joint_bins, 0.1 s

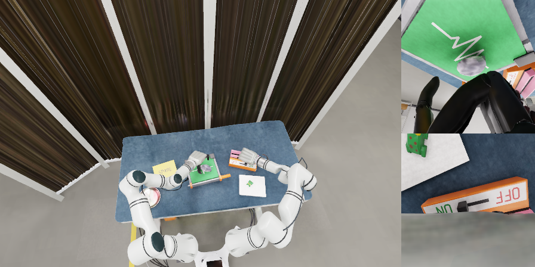R joints 50 -69 -6 -66 -104 50 -4, 466 -279 78, 0 0 -100, 56 83 0, 47, tips -20 91 117, -35 129 136, -30 86 77, -42 85 60, -61 80 54. L joints -78 -81 -17 -93 10 35 50, 438 -11 127, -27 -43 -86, 84 -54 1, 90, tips 16 74 132, 33 151 143, 31 83 84, 45 84 68, 61 80 58. Camera -95 34 1296, 55 -3 -83, -10 -99 -3

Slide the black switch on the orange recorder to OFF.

128 128 128 128 128 128 128 112 128 128 128 128 128 128 128 128 128 128 128 128 128 128 128 128 127 128 129 128 128 128 217 128 128 128 128 128 128 128 128 128 128 128 128 128 128 128
